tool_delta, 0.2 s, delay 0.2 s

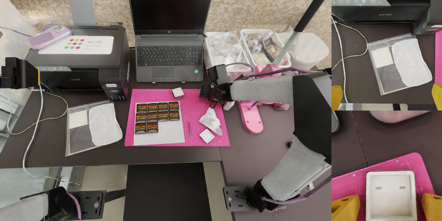R 238 547 392, 16 82 55, 96 0 -27, 63. L -365 250 217, -3 88 47, 100 1 5, 94. Camera 562, 1 88 48, 100 -2 0

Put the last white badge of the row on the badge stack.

R502500497500499500482 L500500500500500500501
